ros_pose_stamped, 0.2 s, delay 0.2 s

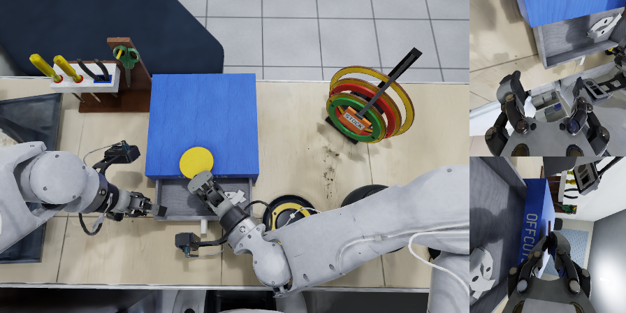R 363 124 133, 72 67 -21, 16 14 98, 5. L 294 241 116, -11 -34 -94, -6 -94 34, 92. Camera 240 37 753, 28 0 -96, 1 -100 0
right_pose: {position: {x: 0.3635, y: 0.1238, z: 0.1334}, orientation: {x: 0.311, y: 0.714, z: 0.576, w: 0.251}}
right_gripper: {position: 0.0049}
left_pose: {position: {x: 0.2941, y: 0.2408, z: 0.1156}, orientation: {x: 0.983, y: -0.039, z: -0.048, w: 0.174}}
left_gripper: {position: 0.0924}

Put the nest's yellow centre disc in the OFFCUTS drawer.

right_pose: {position: {x: 0.3632, y: 0.1240, z: 0.1448}, orientation: {x: 0.311, y: 0.713, z: 0.577, w: 0.250}}
right_gripper: {position: 0.0000}
left_pose: {position: {x: 0.2944, y: 0.2407, z: 0.1157}, orientation: {x: 0.983, y: -0.039, z: -0.048, w: 0.173}}
